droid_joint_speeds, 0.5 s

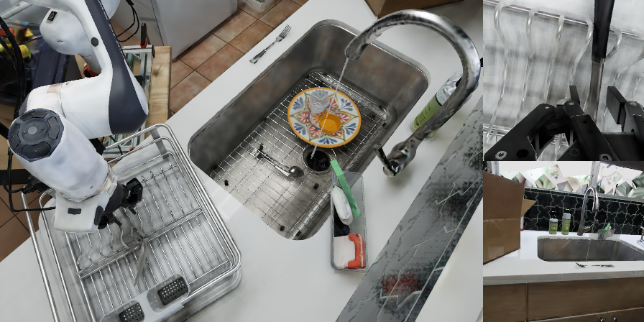R joints -26 4 -52 -126 4 129 -28, 117 -524 298, -1 0 -100, 80 60 -1, 35. Camera 367 -756 976, 3 46 -89, 100 -8 0

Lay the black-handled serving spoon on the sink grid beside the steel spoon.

[0.00, 0.00, 0.00, 0.00, 0.00, 0.00, -0.02, 1.00]
